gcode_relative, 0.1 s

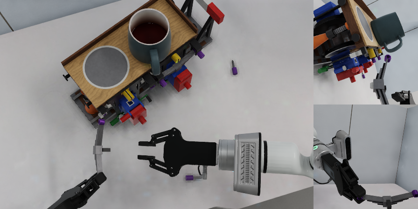R 311 -10 159, 36 92 -17, 93 -34 16, 19. L 286 86 162, 42 -87 -27, -23 -39 89, 11. Camera 166 10 922, 28 -9 -96, -29 -96 0

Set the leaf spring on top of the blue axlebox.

T1 G91 G1 X0.0 Y0.0 Z0.0 A0.0 B0.0 C0.0 S18.2
T2 G91 G1 X0.3 Y-1.0 Z-4.2 A-1.7 B0.3 C-1.2 S0.0
